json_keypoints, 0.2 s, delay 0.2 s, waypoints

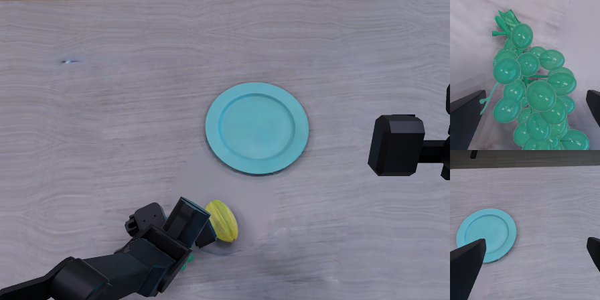R 355 -245 399, 75 0 -66, 0 -100 -1, 86. L 291 121 30, 39 10 -91, 41 -91 8, 84. Camera 142 5 797, 41 0 -91, -1 -100 0
{"right": {"points": [264.3, -245.7, 478.1, 354.7, -192.1, 399.5, 354.4, -298.1, 398.4]}, "left": {"points": [243.4, 108.6, 139.8, 312.1, 73.6, 34.2, 269.2, 167.8, 26.1]}}

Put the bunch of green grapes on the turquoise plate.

{"right": {"points": [264.0, -245.3, 478.5, 354.5, -191.7, 400.1, 354.3, -297.7, 399.0]}, "left": {"points": [244.4, 108.6, 137.4, 310.2, 79.2, 30.8, 271.9, 163.7, 24.4]}}
